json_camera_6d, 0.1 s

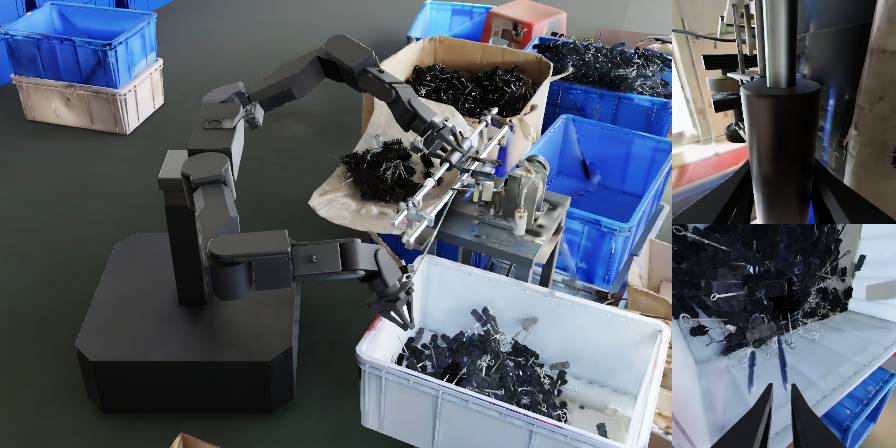R 159 223 1712, 49 85 20, 70 -25 -67, 14. L 314 -178 2006, 73 67 -9, -44 56 70, 38. Base. Camera 1095, 0 -83 -56
{"right": {"position": [0.159, 0.223, 1.712], "rotation": [0.520, -0.471, 0.712, 0.697, -0.248, -0.673], "gripper": 0.014}, "left": {"position": [0.314, -0.178, 2.006], "rotation": [-0.522, 0.475, -0.708, -0.436, 0.564, 0.701], "gripper": 0.038}, "base": [0.000, 0.000, 0.000]}

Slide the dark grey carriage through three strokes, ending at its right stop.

{"right": {"position": [0.143, 0.204, 1.711], "rotation": [0.515, -0.477, 0.712, 0.692, -0.258, -0.674], "gripper": 0.018}, "left": {"position": [0.320, -0.184, 2.015], "rotation": [-0.515, 0.481, -0.710, -0.435, 0.566, 0.700], "gripper": 0.000}, "base": [0.000, 0.000, 0.000]}
